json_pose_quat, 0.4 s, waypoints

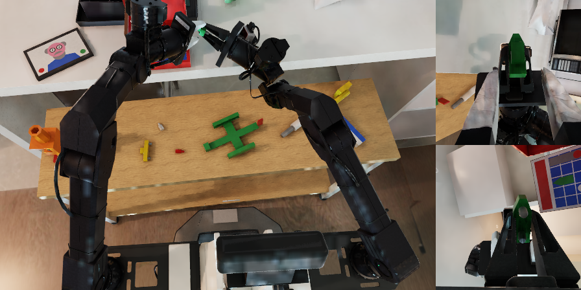R 560 51 115, 52 82 24, -21 40 -89, 16. L 539 68 127, 64 -63 -43, 20 -40 89, 39. Camera 6 55 705, 38 -3 -93, -6 -100 0
{"right": {"position": [0.560, 0.051, 0.115], "rotation": [0.786, -0.544, 0.287, -0.064], "gripper": 0.016}, "left": {"position": [0.539, 0.068, 0.127], "rotation": [0.475, 0.803, 0.269, 0.241], "gripper": 0.039}}

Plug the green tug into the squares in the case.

{"right": {"position": [0.560, 0.051, 0.114], "rotation": [0.786, -0.544, 0.287, -0.063], "gripper": 0.000}, "left": {"position": [0.541, 0.067, 0.126], "rotation": [0.475, 0.803, 0.268, 0.240], "gripper": 0.000}}
